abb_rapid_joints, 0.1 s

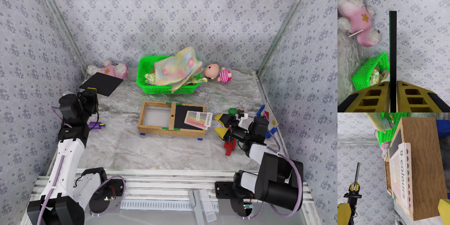R joints -16 69 14 25 -68 60, 271 -217 126, 57 80 -20, -9 -18 -98, 86. L joints 7 48 38 -2 9 -80, 334 332 272, 98 0 -22, 22 -14 97, 6. Camera -171 -8 869, 56 2 -83, 3 -100 -1
T_ROB_R: MoveAbsJ [-15.9,69.2,14.5,24.6,-67.9,59.9], vmax, fine, tool0;
T_ROB_R: g_MoveTo 86.0;
T_ROB_L: MoveAbsJ [7.5,48.4,37.8,-1.7,9.5,-79.9], vmax, fine, tool0;
T_ROB_L: g_MoveTo 5.9;

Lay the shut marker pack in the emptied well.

T_ROB_R: MoveAbsJ [-15.9,69.6,15.0,26.0,-67.8,59.8], vmax, fine, tool0;
T_ROB_L: g_MoveTo 0.0;
